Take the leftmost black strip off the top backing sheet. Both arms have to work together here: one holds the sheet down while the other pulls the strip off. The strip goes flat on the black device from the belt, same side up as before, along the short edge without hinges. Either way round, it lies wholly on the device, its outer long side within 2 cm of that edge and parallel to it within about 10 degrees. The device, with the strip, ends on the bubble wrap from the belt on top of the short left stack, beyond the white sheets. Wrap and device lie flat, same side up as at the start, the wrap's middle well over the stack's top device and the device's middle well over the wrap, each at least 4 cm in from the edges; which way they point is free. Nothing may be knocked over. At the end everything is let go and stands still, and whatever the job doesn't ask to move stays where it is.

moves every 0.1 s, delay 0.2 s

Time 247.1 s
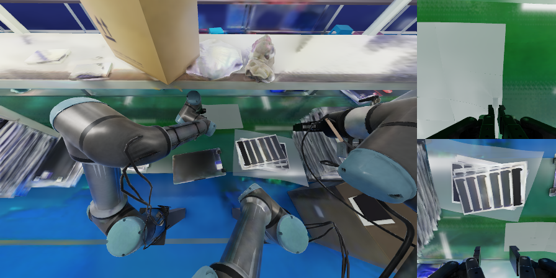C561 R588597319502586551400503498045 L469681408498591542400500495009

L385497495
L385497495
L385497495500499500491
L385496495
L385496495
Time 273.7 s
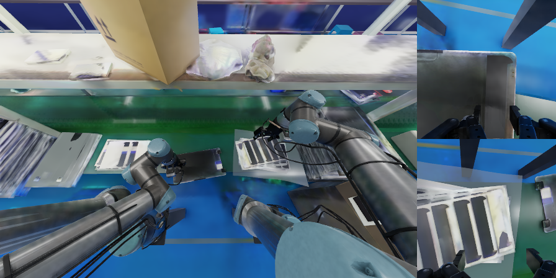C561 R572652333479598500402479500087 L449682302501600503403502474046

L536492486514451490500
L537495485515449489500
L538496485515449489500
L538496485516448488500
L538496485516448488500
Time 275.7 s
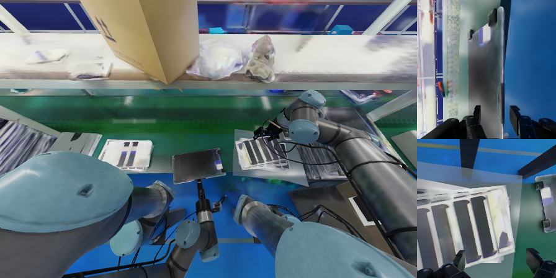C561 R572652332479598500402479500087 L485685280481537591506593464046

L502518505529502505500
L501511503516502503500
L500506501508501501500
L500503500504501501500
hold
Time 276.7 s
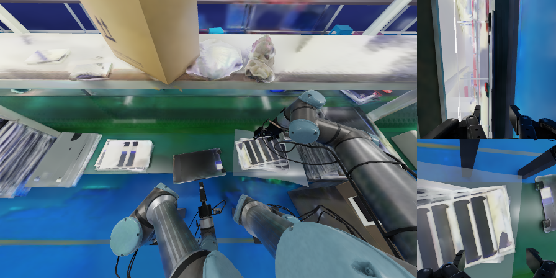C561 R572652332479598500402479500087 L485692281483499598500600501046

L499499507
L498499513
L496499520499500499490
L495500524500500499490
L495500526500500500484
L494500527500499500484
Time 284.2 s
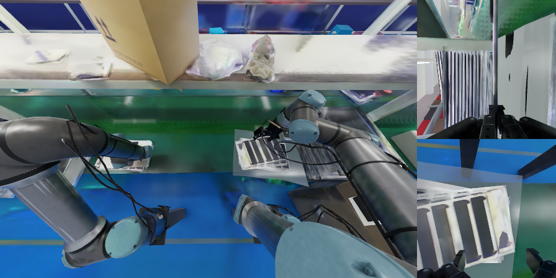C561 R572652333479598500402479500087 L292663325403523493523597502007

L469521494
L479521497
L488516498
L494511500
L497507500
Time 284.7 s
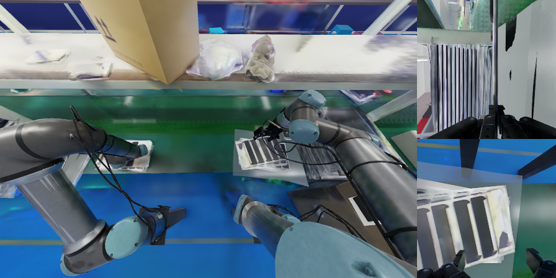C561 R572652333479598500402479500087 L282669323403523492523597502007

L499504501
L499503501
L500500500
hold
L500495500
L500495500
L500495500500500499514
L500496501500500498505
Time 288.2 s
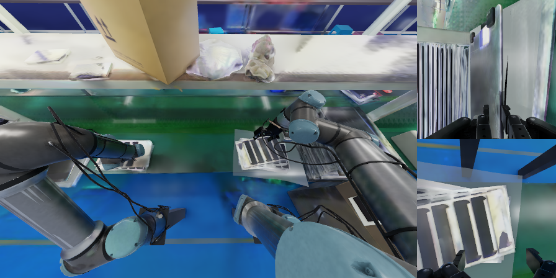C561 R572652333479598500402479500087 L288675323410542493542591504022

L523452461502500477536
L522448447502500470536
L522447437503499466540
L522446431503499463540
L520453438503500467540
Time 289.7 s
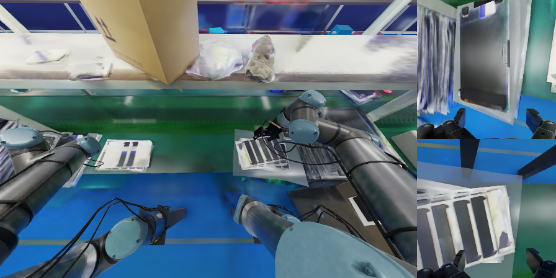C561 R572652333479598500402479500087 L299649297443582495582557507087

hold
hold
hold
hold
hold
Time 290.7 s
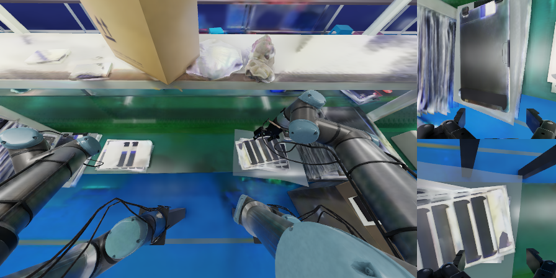C561 R572652333479598500402479500087 L299649297443582495581558507087

hold
hold
hold
hold
hold
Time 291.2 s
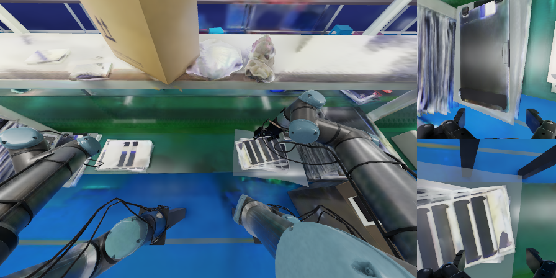C561 R572652333479598500402479500087 L299649297443582495581558507087

done
